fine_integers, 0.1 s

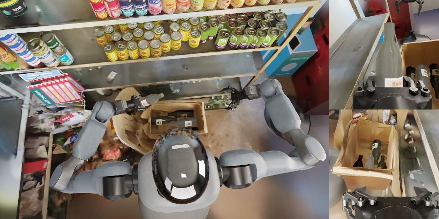R 411 -331 -252, 13 64 -76, 99 0 17, 103. L 437 94 -207, 33 -76 -57, -94 -19 -29, 57. Camera -9 31 951, 31 -1 -95, -9 -100 -2
41098,-33132,-25194,-18149,-19246,-8349,10320,43683,9447,-20728,18118,-17163,12088,5700

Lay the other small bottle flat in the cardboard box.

41129,-33114,-25105,-18083,-19231,-8392,10314,43021,8173,-21161,18104,-17184,11998,1619
